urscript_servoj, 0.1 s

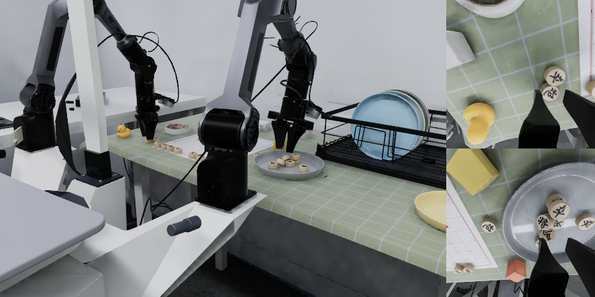R joints 7 121 -80 6 64 20, 350 -246 59, -18 9 -98, -32 -95 -3, 33. L joints -11 112 -56 -1 38 9, 314 222 28, 0 0 -100, -42 -91 0, 33. Camera -567 -676 372, 79 54 -30, 57 -82 0
servoj([0.1189, 2.1103, -1.3938, 0.1017, 1.1192, 0.3548]) # right
rq_move(171) # right
servoj([-0.1972, 1.9461, -0.9841, -0.0199, 0.6554, 0.1537]) # left
rq_move(170) # left

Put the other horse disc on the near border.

servoj([0.1140, 2.1135, -1.3776, 0.1166, 1.0949, 0.3367]) # right
rq_move(174) # right
rq_move(172) # left
